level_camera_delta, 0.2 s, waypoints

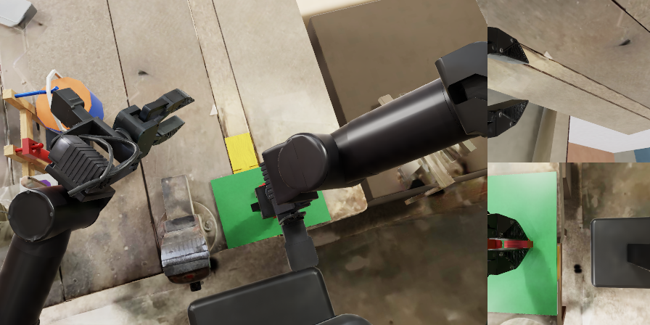R 64 858 119, -1 100 1, -96 -1 -26, 10. L -119 737 296, 49 64 59, 41 -77 49, 54. Camera 890, 0 97 25, 100 0 0

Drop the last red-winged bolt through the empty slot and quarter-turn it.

R500507500500500500490 L500500500500500500501
